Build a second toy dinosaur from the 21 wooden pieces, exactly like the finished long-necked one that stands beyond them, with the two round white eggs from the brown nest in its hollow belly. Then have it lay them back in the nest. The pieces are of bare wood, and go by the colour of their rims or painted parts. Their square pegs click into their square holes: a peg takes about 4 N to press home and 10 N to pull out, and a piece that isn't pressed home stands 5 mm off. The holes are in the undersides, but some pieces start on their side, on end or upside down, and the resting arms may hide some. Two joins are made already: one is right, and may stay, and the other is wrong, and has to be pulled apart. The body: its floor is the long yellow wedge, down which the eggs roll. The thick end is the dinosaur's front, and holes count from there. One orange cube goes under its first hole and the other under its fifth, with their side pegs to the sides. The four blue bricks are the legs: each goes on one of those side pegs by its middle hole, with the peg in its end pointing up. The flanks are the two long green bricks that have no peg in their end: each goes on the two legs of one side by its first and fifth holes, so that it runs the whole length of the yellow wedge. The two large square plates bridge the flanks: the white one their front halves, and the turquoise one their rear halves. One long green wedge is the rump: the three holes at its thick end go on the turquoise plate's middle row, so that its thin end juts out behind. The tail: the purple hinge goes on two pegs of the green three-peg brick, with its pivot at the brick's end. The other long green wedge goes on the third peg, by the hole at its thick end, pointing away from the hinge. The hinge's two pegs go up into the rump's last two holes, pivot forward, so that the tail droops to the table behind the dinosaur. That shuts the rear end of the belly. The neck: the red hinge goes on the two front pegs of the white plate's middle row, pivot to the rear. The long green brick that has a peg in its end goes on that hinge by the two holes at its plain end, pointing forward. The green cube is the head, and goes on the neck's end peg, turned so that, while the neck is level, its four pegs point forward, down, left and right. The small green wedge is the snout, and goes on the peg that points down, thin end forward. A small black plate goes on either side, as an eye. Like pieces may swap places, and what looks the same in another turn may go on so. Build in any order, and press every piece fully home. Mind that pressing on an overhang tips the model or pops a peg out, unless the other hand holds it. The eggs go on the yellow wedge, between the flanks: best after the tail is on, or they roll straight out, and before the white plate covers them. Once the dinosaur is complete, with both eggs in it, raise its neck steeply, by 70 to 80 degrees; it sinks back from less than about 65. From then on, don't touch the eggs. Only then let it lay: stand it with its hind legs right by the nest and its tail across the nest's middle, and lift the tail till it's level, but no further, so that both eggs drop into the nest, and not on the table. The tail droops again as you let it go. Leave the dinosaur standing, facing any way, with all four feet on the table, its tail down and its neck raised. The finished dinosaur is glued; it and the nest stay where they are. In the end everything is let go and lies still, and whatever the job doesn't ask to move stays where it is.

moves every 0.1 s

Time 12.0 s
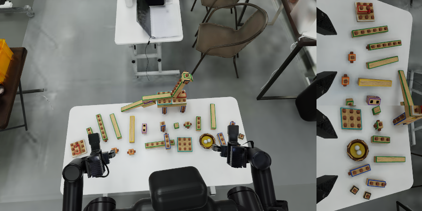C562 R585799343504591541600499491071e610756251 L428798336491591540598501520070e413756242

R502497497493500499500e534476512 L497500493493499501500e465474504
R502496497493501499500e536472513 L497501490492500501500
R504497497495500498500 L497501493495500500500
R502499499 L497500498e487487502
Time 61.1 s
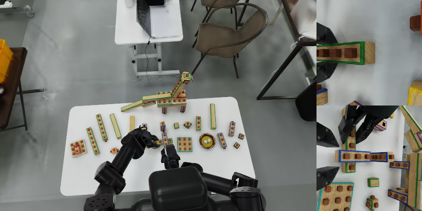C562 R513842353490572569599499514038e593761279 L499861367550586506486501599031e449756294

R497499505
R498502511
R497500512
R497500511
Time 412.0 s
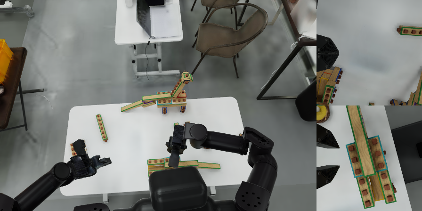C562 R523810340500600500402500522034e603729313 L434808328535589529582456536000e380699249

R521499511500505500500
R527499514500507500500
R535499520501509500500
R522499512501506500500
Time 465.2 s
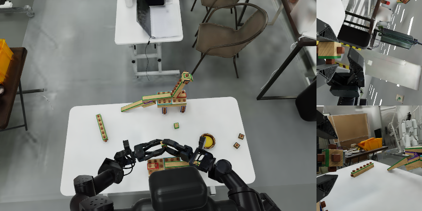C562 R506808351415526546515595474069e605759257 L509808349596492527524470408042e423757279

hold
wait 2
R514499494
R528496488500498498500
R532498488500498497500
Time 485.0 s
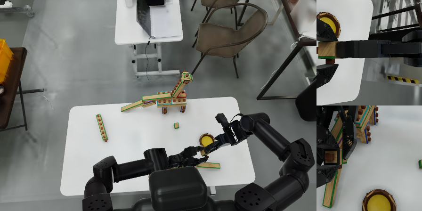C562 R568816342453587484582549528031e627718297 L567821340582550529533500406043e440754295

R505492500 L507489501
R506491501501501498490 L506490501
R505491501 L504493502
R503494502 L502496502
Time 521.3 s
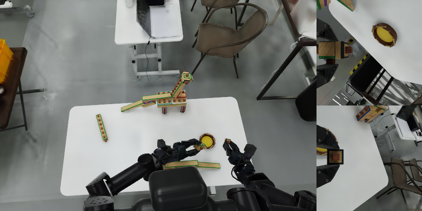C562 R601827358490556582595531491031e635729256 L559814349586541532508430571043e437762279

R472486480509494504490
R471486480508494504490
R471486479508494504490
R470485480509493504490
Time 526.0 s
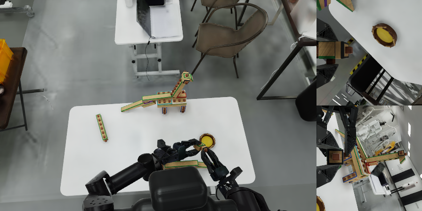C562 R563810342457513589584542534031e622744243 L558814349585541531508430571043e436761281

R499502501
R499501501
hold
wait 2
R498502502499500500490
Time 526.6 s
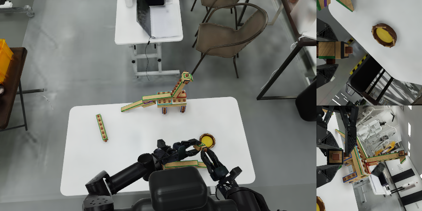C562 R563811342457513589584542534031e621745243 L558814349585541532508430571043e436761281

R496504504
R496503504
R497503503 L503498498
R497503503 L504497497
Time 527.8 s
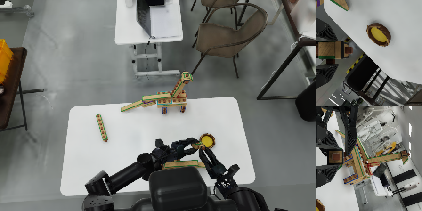C562 R561812345456514589583544534031e620746245 L556816352584542534507429570043e436761281

R501501498 L509494491500503498490
R501500498 L509494491
R502500498 L509494491
R501500498 L508495492
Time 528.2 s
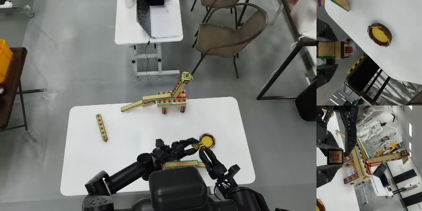C562 R561812344456514589583544534031e621746244 L556816351584542533507429570043e436761281

R503498496501501499490 L508495492
R506495495 L507495493
R506494494500501498490 L506497494
R506494494 L504498496
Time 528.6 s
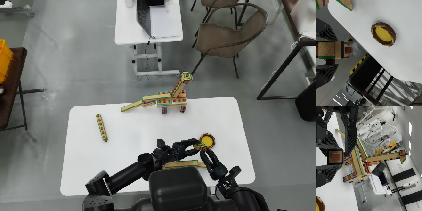C562 R562811343457514589584542534031e622744244 L558814350585541532508429570043e436761281

R504496496 L502500497
R503499499
R502499500 L500502499
R502499500 L499502499
R502499500
R502499500
R502499500
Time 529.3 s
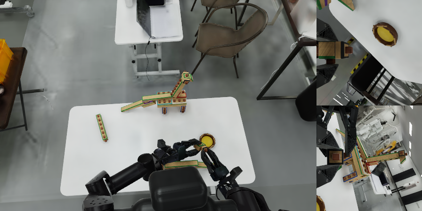C562 R563810342457514589584542534031e623743243 L559814349586540532507429570043e436761280

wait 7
R501499499
R502498498
R503498496
R503498496
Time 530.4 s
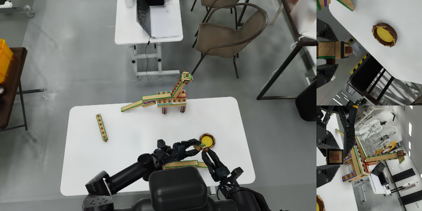C562 R564809341457514589584542534031e623742243 L558814349586541532508429570043e436761280

R502500497
hold
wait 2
R501501500499500499490
R501502501497499498490
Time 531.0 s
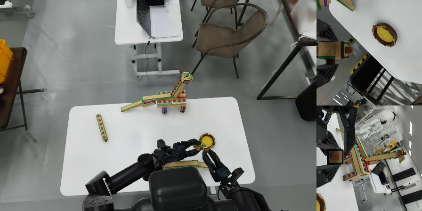C562 R565809341458515589585541533031e624742243 L558814349586541532508429570043e436761280

R499502501
R498501502
R498502502
R498501503
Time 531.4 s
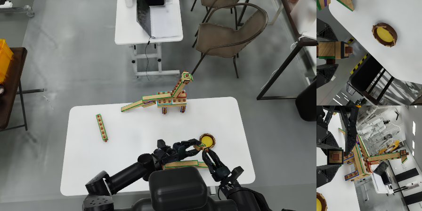C562 R564809341457517589585541533031e625741244 L558814349586541532508429570043e436761280

R498501502
R498501502
R498502502
R498502502
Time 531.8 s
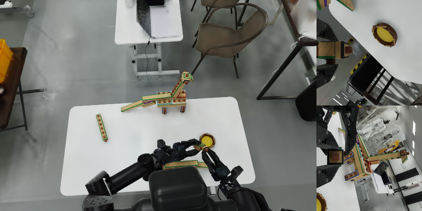C562 R564810342457517589585541533031e625741244 L558814349586541532508429570043e436761280

R497502502
R497502501
R497502502
R497502502
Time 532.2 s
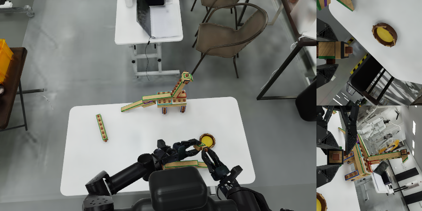C562 R564810342457517589585541533031e624742244 L558814349586541532508429570043e436761280

R497501501
R497501500
R498501500
R498501500
R498501500
R498501500
R498501499
hold
R497502502500500501490
R495505504500499502490
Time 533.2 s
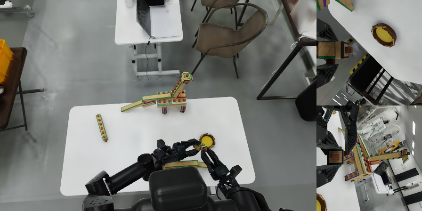C562 R563811343457517589585542533031e623743244 L558815349585541532508429570043e436761280

R495505505
R496503504 L503497499
R495504505 L505496497
R494506506499499501490 L505495496
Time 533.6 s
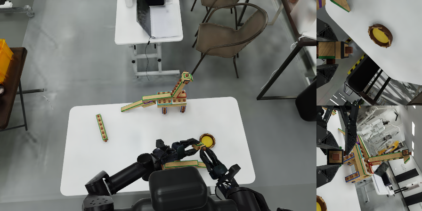C562 R561813344456516588584543534031e622745245 L556816351584542533508430571043e436761280

R494506505 L507494495
R494506505499499501490 L509492493
R493508506499499502490 L510491492500502498490
R494506504 L511490491500503497490
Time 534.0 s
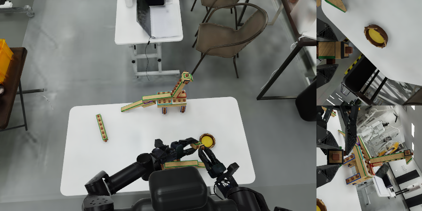C562 R560814346455516588583544535031e620747246 L555817352583544535507430571043e436761280

R495505503 L513488489500503497490
R495506503 L514488488500504496490
R494506503 L515487487500504496490
R500500500500500500490 L516487486500504496490
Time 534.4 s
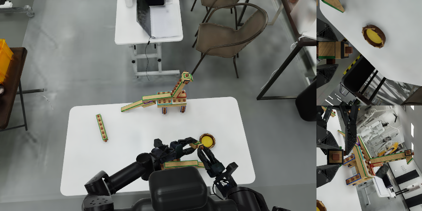C562 R559815347455515588582544535031e619748246 L554818353582544535508430571043e436761281

R500500500 L517485486500504496490
R500500499 L517486486500504496490
L516487486500504496490
R500501498 L516487486500504496490
R500500498 L516488486500504496490
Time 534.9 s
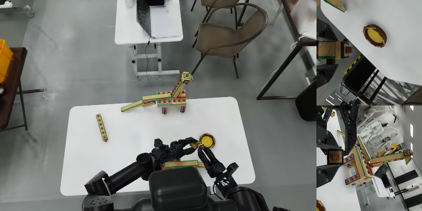C562 R559814346455515588582544535031e619748246 L554817353583544535508430571043e436761281

R500500498 L515488487500504496490
R501501498 L515489487500503496490
R501501498 L514489488500503497490
R500500498 L514489488500503497490
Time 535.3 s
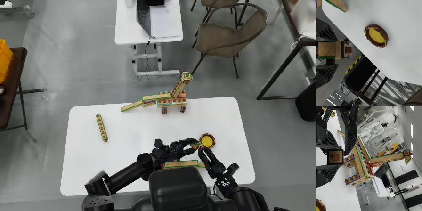C562 R560814346455515588583544535031e620747245 L555817352583543535507430571043e436761280

R500500498 L513489489500503497490
R501500498 L513490489500503497490
R501500498 L512491490500503497490
R501500498 L512491490500503497490
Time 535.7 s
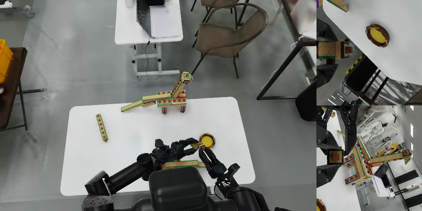C562 R561813345455515588583544535031e621746245 L555817351584543534508430571043e436761280

R503497495499501499490 L511491491500503497490
R506493493499502498490 L510492492500502497490
R507492492 L509493493
R507492493500501498490 L506495495
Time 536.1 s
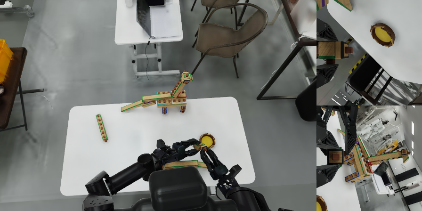C562 R563811343457516589584543533031e623743244 L558814349585541532507429570043e436762280

R505495496 L503498498
R502498498
hold
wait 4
R501499500500499499490
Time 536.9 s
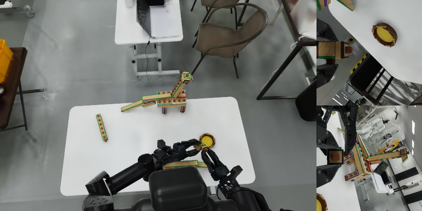C562 R564810342457517589585542533031e624742244 L559814349586541532507429570043e437762280

R501498499
R502498498
R502498497
R504498497
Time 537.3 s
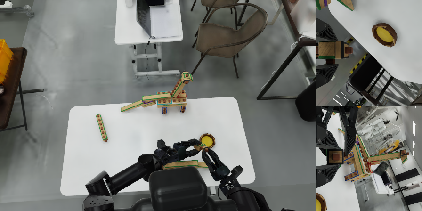C562 R564809341457517589585541533031e625741244 L559814349586541532507429570043e437762280

R505498497
R503499498
hold
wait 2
R497501501500499500490
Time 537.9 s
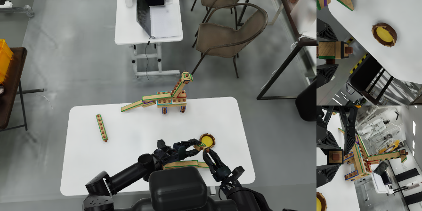C562 R565809341457517588585541533031e626740244 L559814349585541532507429570043e437762280

R494501502
R494502502
R494502502
R493503502
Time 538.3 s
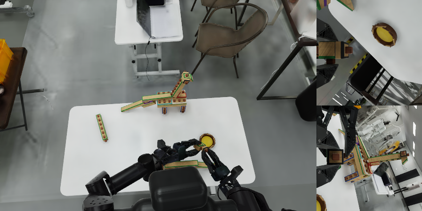C562 R563809341456517588585541534030e625741244 L559814349585541532507429570043e437762280

R495502501
R498501500
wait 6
R499501501
R499502501
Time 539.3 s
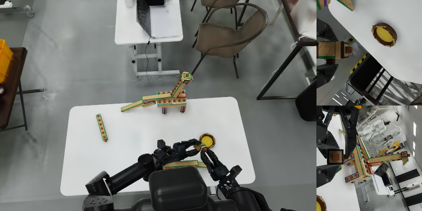C562 R562810342456517588585541534030e625741244 L559814349585541532507429570043e437762280

R499502501
R498502501
R498501501
R498501501
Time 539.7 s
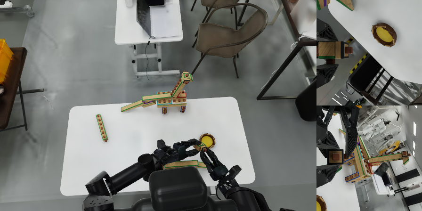C562 R562810342456517588585541534030e624742244 L558814349585541532507429570043e437762280

R498501501
R498501501
R498501501
R500500500 L501499499
L501499498
L501499498
L501499499
R501499498 L501499499
R502499496 L501499499
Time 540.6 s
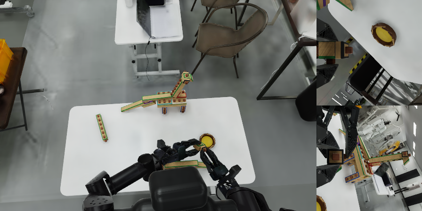C562 R562810342456517588585541534030e624742244 L558814349585541532507429570043e437762280

R501500497
R501501499
R501500501
hold
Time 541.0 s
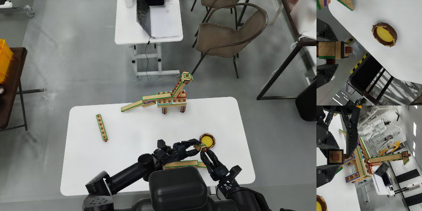C562 R562810342456517588585541534030e624742244 L559814349586541532507429570043e437762280

R499499501
R499498501
R499499500
R499500499
R500502499
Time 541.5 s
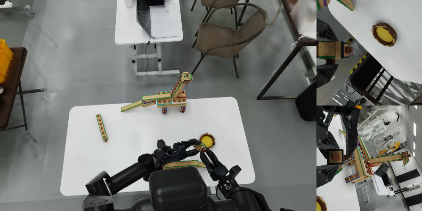C562 R562810342456517588584541534030e624742244 L559814349585541532507429570043e437762280

R501503499
R501502500
R502501501
R502499502
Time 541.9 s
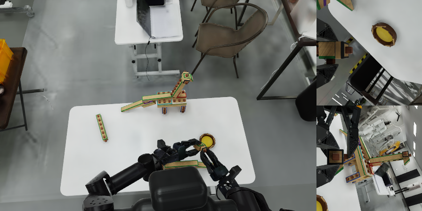C562 R562811342456517588584541534030e624742244 L558814349585541532507429570043e437762280

R502498503
R499497503
R498497503
R497498500
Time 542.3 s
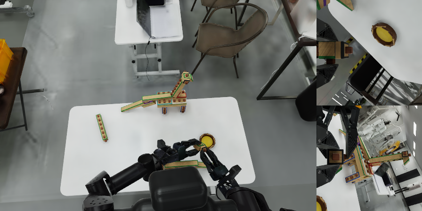C562 R562810342456517588584541534030e624742244 L558814349585541532507429570043e437762280

R497499498
R499502498
R500503497
R501504498
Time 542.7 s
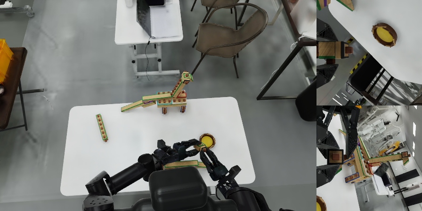C562 R562810342456517588585541534030e624742244 L559814349586541532507429570043e437762280

R502504500
R501503501
R499501502
hold
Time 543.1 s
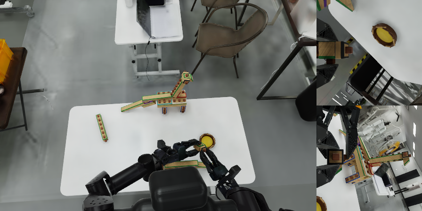C562 R561811342456517588584541534030e624743244 L559814349585541532507429570043e437762280

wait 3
R501500499
R502500499
R503499497
R503498496
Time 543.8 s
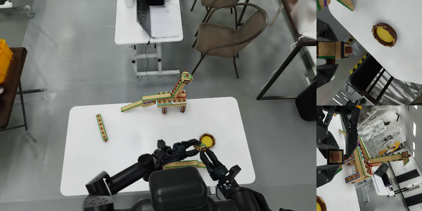C562 R561810342456517588584541534030e624742244 L559814349586541532507429570043e437762280

R504497496
R504497496
R503498498
R502499499
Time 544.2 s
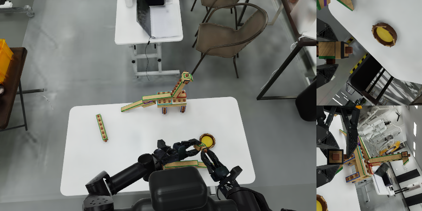C562 R563810341456517588585541534030e625741244 L559814349586541532507429570043e437762280

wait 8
R499500501
R498500502
R497500502
R497501503
R497501502
R498501502
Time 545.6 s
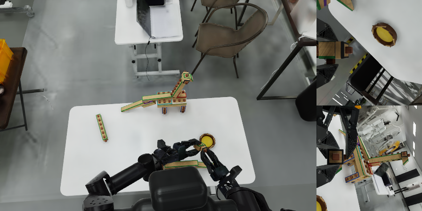C562 R562810341456517588584541534030e625741244 L559814349585541532507429570043e437762280

hold
hold
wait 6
R499502500
R499502500
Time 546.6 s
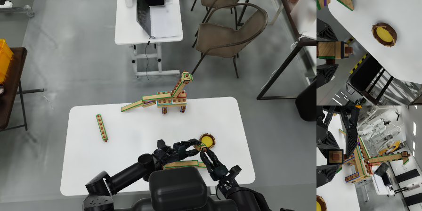C562 R562810342456517588585541534031e624742244 L559814349585541532507429570043e437762280

R498501501
R498501501
R498501501
R499502501
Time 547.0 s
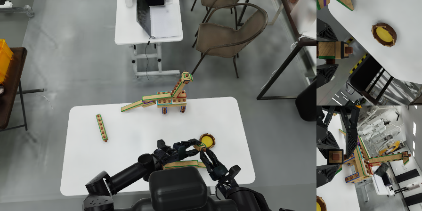C562 R561810342456517588585541534031e624742244 L558814349585541532507429570043e437762280

R499502501
R499502501
hold
hold
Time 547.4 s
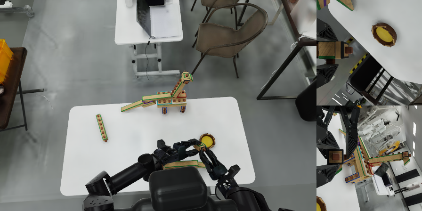C562 R561811343456517588585541534031e623743244 L558814349585541532507429570043e437762280

hold
R498502501499500501490
R497504503
R497504502
R497503502 L501498499
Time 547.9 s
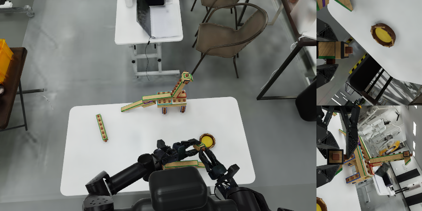C562 R560812344456517588584542534031e622744245 L558815349585541533507429570043e436762280

R497503502 L502498499
R496504503499499501490 L502498499
R496505504 L502498499
R495506504 L502497498
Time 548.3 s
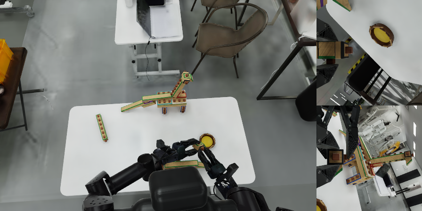C562 R559813345455517588584543534031e622745245 L557815350585542533507430571043e436762280

R495506503500499501490 L504496496
R495507503 L506495495
R496506503 L507494494
R496506503499499501490 L508492493500503498490
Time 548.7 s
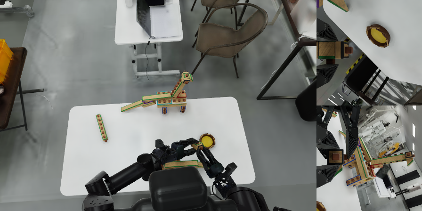C562 R557814346454516588583544535031e619747246 L556817351584543534507430571043e436761280

R496506503 L509491492500503498490
R496506502 L511491491500503497490
R500500500500500500490 L512491489500503497490
R500500500 L513490489500503497490
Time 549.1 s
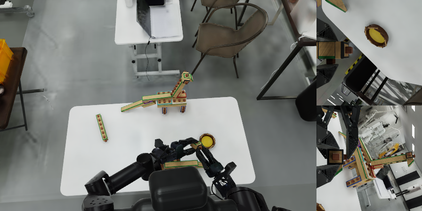C562 R557814347454515587582544536031e619748246 L555817352583543534508430571043e436761281

R500500499 L513489489500503497490
R500500499 L512490489500503497490
R501500498 L512490489500503497490
R501499498 L512491489500503497490
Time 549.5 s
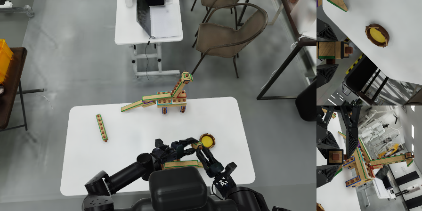C562 R557814346454515587582544536031e619748246 L555816352584543534508429570043e436761281

R501499498 L511491490500503497490
R501499498 L511492490500503498490
R501500497 L510493491499502498490
R501499497 L510493491499502498490
